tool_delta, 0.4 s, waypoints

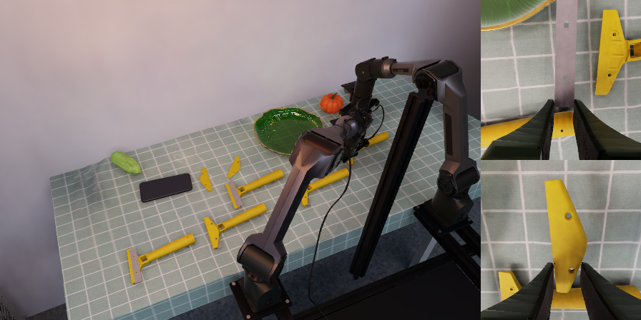R 390 960 1124, 1 100 1, 91 -1 41, 24. L 312 964 953, -2 97 25, 95 -5 30, 17. Camera 1016, 0 71 70, 100 0 0

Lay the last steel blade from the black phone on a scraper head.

R500500500500500500496 L502511499499501500495
